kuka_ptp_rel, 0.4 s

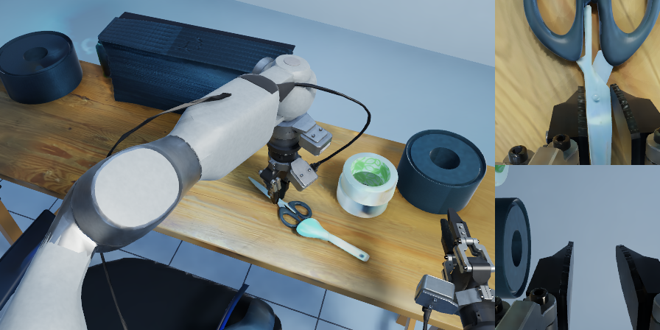R joints -4 20 -44 121 -13 -29 8, 603 -151 202, 94 34 0, 0 0 100, 27. L joints 143 85 -82 -28 -36 -7 80, 686 143 13, 1 3 -100, -91 41 0, 15. Camera 122 -6 785, 61 24 -75, 36 -93 0

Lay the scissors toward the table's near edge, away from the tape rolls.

R: GRIP(28.3)
L: PTP_REL {A1 -0.72, A2 -0.54, A3 -0.07, A4 -1.09, A5 -0.10, A6 0.31, A7 0.09}
L: GRIP(0.0)
